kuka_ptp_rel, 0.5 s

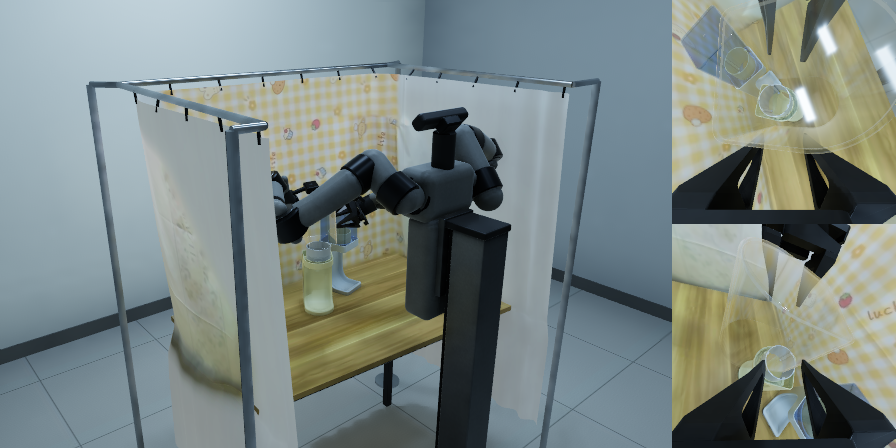R joints -50 62 -73 -129 23 13 2, 412 5 332, 54 70 -46, 82 -30 49, 44. L joints -30 59 -24 -120 5 9 -77, 454 117 341, 1 -56 -83, -92 32 -23, 47. Camera -989 1159 981, 73 -60 -34, -64 -77 0

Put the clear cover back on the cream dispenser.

R: PTP_REL {A1 0.67, A2 -1.80, A3 2.78, A4 3.87, A5 3.19, A6 1.77, A7 2.82}
L: PTP_REL {A1 -5.80, A2 -16.44, A3 -1.60, A4 18.06, A5 -7.28, A6 -9.23, A7 -8.36}
L: GRIP(47.0)
